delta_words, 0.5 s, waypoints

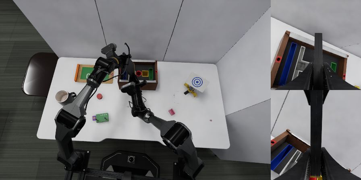R -15 790 408, -15 7 99, 85 -50 17, 12. L -64 728 472, 31 74 60, 85 -50 18, 12. Camera 996, 0 93 38, 100 0 0

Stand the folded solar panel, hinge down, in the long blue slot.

R right 1 tipaway 0 open 14 L near 1 ccw 1 tipright 1 close 12
